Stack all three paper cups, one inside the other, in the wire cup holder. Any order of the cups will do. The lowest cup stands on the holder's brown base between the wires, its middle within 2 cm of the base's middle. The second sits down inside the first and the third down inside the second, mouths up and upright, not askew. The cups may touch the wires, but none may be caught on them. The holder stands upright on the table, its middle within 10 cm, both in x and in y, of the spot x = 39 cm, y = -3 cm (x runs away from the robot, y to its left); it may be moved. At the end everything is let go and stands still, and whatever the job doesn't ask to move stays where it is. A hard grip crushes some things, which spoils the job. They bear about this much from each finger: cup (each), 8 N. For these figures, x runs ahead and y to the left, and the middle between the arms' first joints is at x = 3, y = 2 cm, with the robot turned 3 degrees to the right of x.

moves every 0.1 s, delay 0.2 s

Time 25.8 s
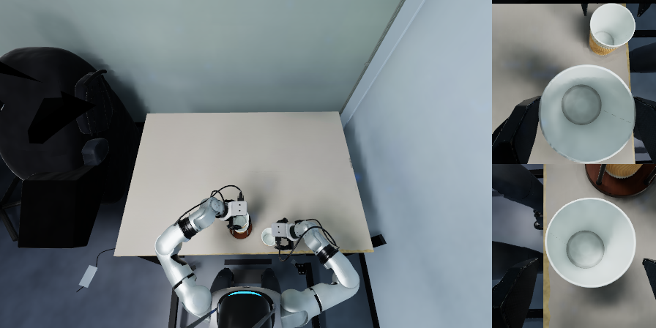C563 R528744291443582501503501600081e574696252 L495722303557582498501497400071e438686275

R490502500 L499522501
R493501501 L499525501
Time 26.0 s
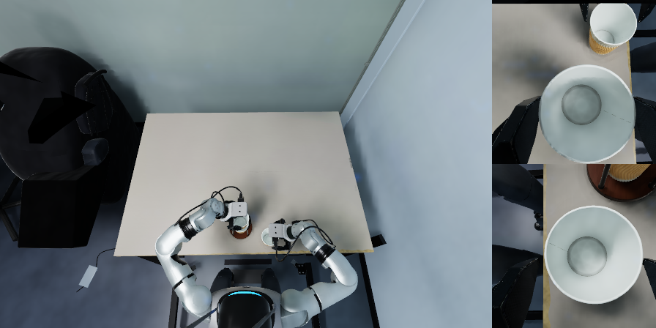C563 R525745291443582500503502600081e574697253 L495725303557582498501497400071e438688275

R494500500 L499523501
R496499500 L499519501
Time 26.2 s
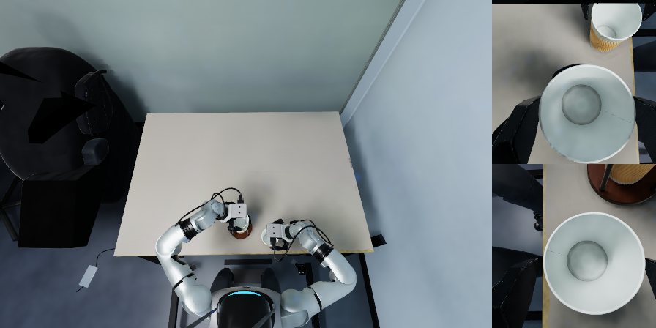C563 R524746291443582500503502600081e573697254 L495730303557582498501497400071e438691275

R497499501 L500515501
R497499500 L500512501
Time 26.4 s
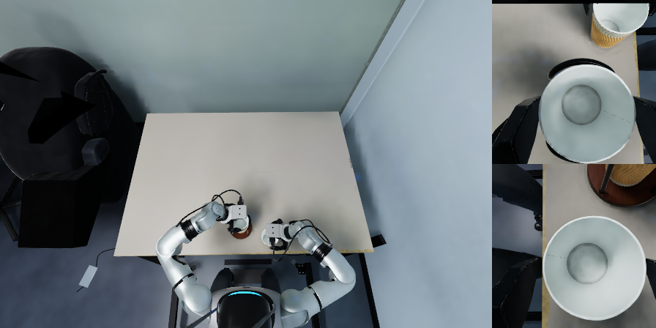C563 R524746291443582500503502600081e573698254 L495733303557582498501497400071e437692275

R497499500 L500510501
R498499501 L499509501
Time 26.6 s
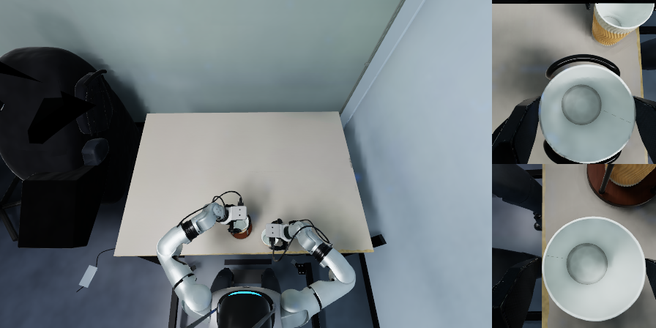C563 R524746291443582500503502600081e573698254 L495736303557582498500497400071e437694274

R498499501 L499508501
R498499500 L499508501
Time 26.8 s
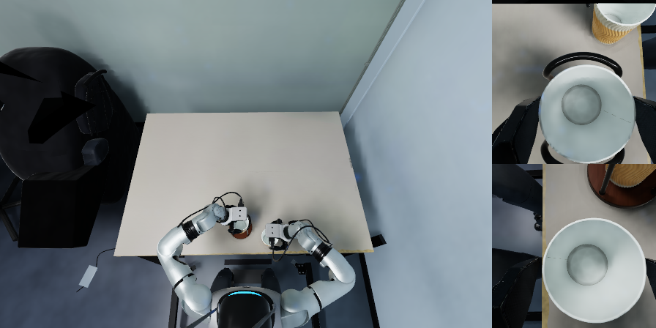C563 R524746291443582500503502600081e573698254 L495738303557582498500497400071e437695274

L499508501
L499505501
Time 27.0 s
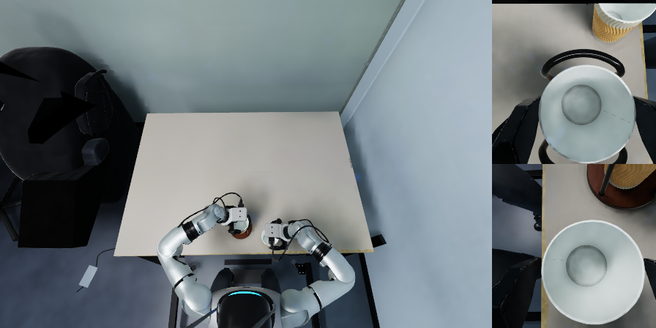C563 R523746291443582500503502600081e573698254 L495739303557582498500497400071e437696274

L499502501
hold
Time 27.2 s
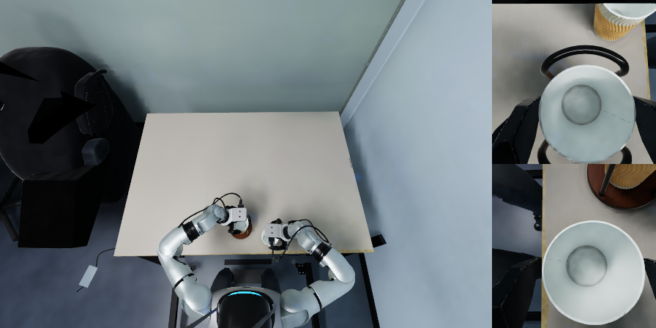C563 R523746291443582500502502600081e573698254 L495740303557582498501497400071e437696274

hold
hold
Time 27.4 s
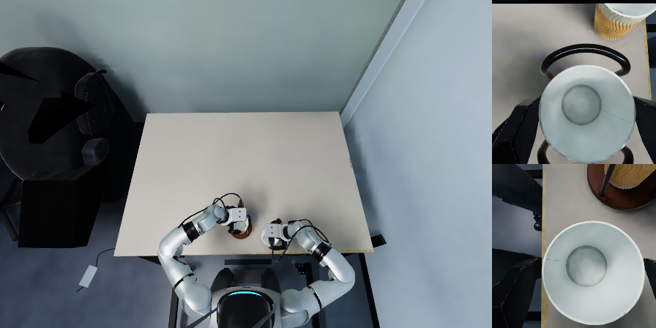C563 R523746291443582500502502600081e573698254 L495740303557582498501498400071e437696274

R499500500500501500495 L500500500501500501510
R499500500500501500495 L500499500501500501510
R500500500500500500495 L492486500501500501507
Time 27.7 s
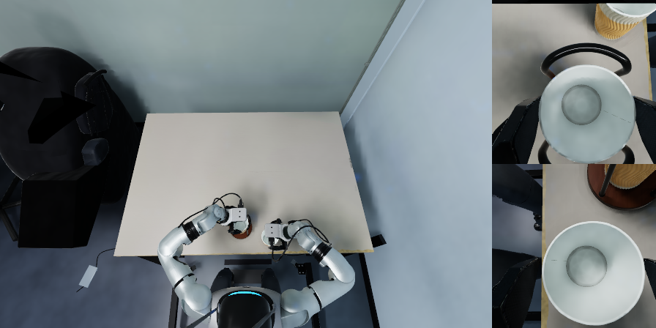C563 R523746291443582500502501600079e573698254 L494740303557582499500498400074e437696274

R500500500500500500495 L485473500
R500499501500500500495 L482467500
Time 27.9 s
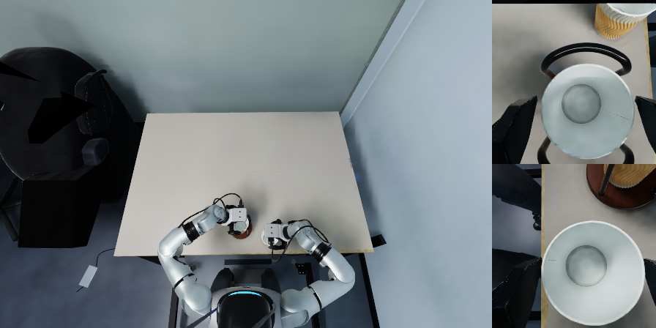C563 R523746291444583501503501600076e573698254 L494739304556583499501499400081e436695274

R500499501500500500495 L481468498498501493500
L477469497498501488500
